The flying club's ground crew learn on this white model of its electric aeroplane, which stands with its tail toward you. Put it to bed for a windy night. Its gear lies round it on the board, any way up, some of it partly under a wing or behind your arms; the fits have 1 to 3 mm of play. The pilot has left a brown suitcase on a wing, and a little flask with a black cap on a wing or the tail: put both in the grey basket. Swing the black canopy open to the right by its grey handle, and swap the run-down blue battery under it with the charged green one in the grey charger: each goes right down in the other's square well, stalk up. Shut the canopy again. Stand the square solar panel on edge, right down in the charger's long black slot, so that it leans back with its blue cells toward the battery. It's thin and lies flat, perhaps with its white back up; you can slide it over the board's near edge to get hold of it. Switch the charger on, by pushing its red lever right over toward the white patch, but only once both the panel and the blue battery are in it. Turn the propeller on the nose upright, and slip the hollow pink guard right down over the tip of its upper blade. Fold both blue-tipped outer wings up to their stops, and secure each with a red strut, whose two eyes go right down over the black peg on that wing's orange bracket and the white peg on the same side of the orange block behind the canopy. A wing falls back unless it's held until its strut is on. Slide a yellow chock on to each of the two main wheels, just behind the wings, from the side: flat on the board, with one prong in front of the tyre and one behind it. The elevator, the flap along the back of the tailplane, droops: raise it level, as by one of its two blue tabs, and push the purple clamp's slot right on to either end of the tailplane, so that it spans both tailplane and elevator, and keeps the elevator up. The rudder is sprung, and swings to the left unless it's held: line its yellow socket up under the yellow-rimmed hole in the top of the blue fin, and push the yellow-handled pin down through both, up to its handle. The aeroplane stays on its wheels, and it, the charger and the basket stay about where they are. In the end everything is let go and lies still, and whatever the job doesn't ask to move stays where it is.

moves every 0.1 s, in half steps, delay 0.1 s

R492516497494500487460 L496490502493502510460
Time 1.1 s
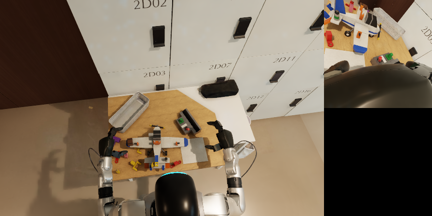C562 R550738342413539530509452587095e572733265 L452738334572552547478453586095e443733256

R483534494490502475460 L492480505485504519460
R475546491485502464460 L488482507479506529460
R473548490485502461460 L488490507477506532460
R474550488484502459460 L486498507475506534460
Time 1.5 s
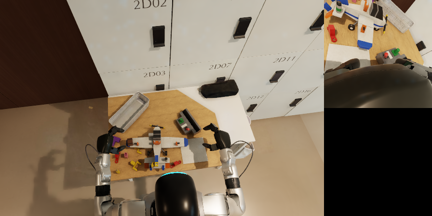C562 R547743341419552528504457590055e572733265 L451735335566564540486459590055e439730258

R476550489484502459460 L484500506475506534460
R475550491486502460465 L484500506474506536465
R475550491486500460478 L484502506474506536478
R473550490484500459492 L481504507474504536491
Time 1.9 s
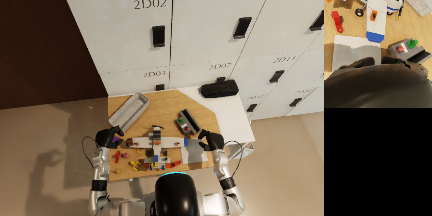C562 R543753339434572523496467594005e571733266 L449735336552581526498471596005e435724263

R472548489484502459500 L480508509473504535500
R472550489486502460500 L478518507473502535500
R473554490486502460500 L477524506474504536500
R483552494491500470500 L478550505477502532500
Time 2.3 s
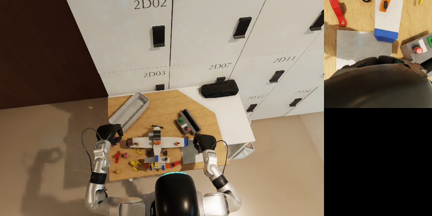C562 R538761337452587515490478597000e568735270 L447737338535593511508486599000e433719268

R492548495495500482500 L480568506481502529500
R499532497498500492500 L486558503487502520500
R497516501 L488558504494500513500
R497506501 L491564506498500506500
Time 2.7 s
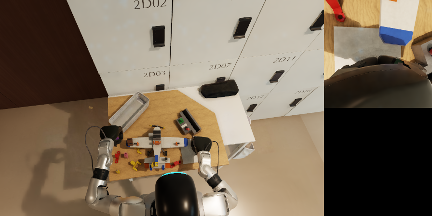C562 R536768336461591512489483598000e565736272 L445748338521598499511499599000e434719271

L494572506
L492548502
R497498501 L492540502
L491538503501498506500
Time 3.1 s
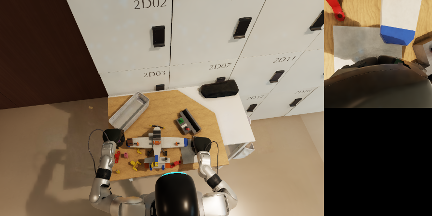C562 R536769336462592512489483598000e565736272 L445758338520598498512500599000e436723272

L493542503
L492536502
L493528503
L493522503
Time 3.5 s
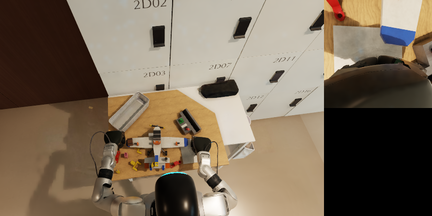C562 R536769336462592512488483598000e565736272 L445765338518598498512500599000e438724272

L495516504
L495512504
L497512505
L497512505
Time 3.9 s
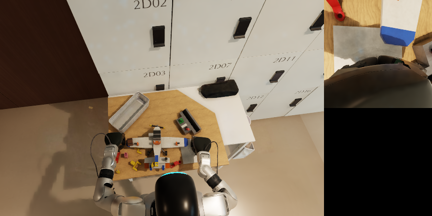C562 R536769336462592512488482598000e565736272 L444769337518598498511500599000e439726272

L497510505
L496502507
L497498508
L497494508
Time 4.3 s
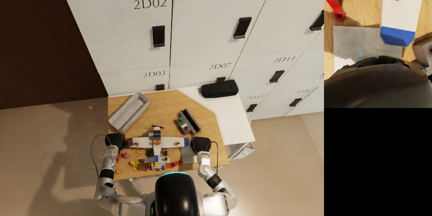C562 R536769336462592512488482598000e565736272 L444771337518598497511500599000e439726273

L498494506
L498494506
L497494508
L497494505
L498498503
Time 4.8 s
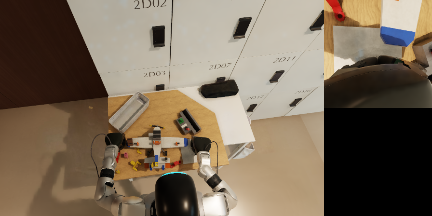C562 R536769336462592512488482598000e565736272 L444771338518598498511500599000e439726273

hold
hold
L500504500
L500508500
L500510500
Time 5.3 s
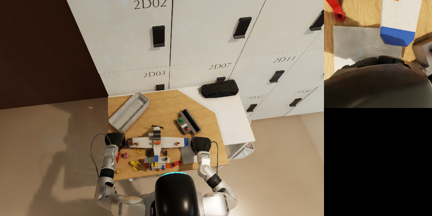C562 R536769336462592512488482598000e565736272 L444771338518598499511499599000e440726273

L502512501
L502512501
L503514499
L501512498
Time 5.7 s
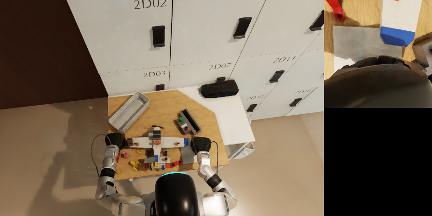C562 R536769336462592512488482598000e565736272 L444773338518598499511499599000e440727274

L503512499
L500500500
hold
hold
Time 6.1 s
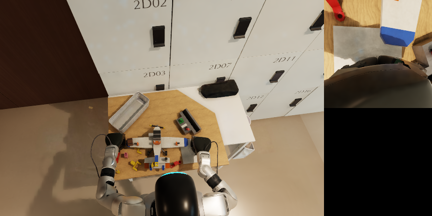C562 R536769336462592512488482598000e565736272 L444773339517598499511499599000e440727274

hold
R500504500 L501500498
R500508500 L500496500
R500512500 L498494499
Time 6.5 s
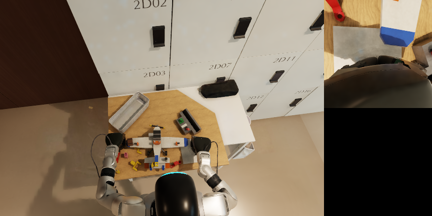C562 R536769336462592512488482598000e565736272 L444773339517598499511499599000e440727274

R503516499 L498492499
R501516498 L498494499
R501516498
R501518498
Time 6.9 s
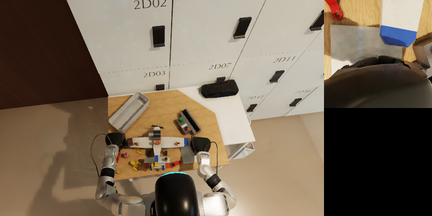C562 R536771336462592513488481597000e565737272 L444772339517599498512500599000e440726274

R502518497
R502518497
R500500500500500500500 L500500500
R500500500500500500500
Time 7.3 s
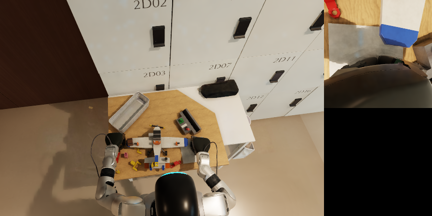C562 R536772337462591514487479597000e564737272 L444772339517598498511500599000e440726274

hold
hold
hold
R502504489 L500482500
R505508482 L499464502
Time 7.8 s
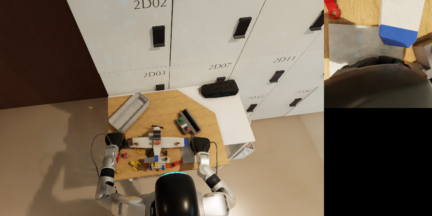C562 R536772337462591514488480597000e564737272 L444772339517598498511500599000e440726274

R506506468 L499456502
R508506458 L501458503502500501500
R510506452 L501474503
R509506449 L499486502
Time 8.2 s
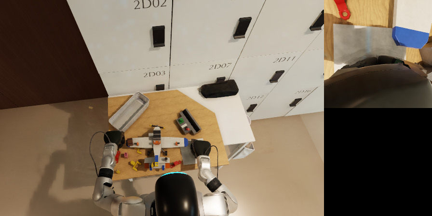C562 R536772332462591516487478597000e565737267 L444765339517599498512500599000e438725273

R509506449 L497496501
R509506449
R507506464
R506506468
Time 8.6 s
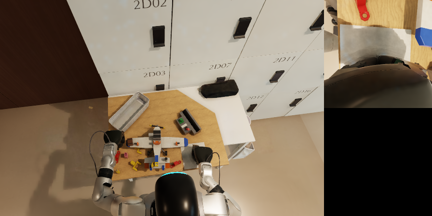C562 R538772325462591516487478597000e567736261 L444765339517599499512499599000e438724273

R506506468
R507506467
R505506474
R504506479
